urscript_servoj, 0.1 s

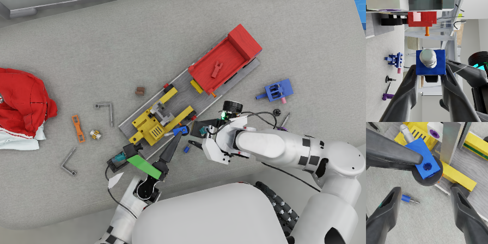R joints -48 -46 66 -23 53 -2 42, 252 -37 136, 32 62 -72, 89 -45 0, 40. L joints -10 19 -43 1 -102 -13 2, 254 6 114, 72 -69 -1, -1 -2 100, 19. Camera 204 9 1023, 9 -3 -100, -22 -97 1
servoj([-0.8402, -0.8064, 1.1484, -0.4046, 0.9317, -0.0400, 0.7282]) # right
rq_move(9) # right
servoj([-0.1815, 0.3260, -0.7441, 0.0129, -1.7838, -0.2216, 0.0350]) # left
rq_move(138) # left

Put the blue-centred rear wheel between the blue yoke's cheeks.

servoj([-0.8402, -0.8064, 1.1475, -0.4049, 0.9318, -0.0400, 0.7293]) # right
rq_move(0) # right
servoj([-0.1631, 0.4262, -0.7136, -0.0648, -1.8535, -0.2181, 0.0509]) # left
rq_move(255) # left
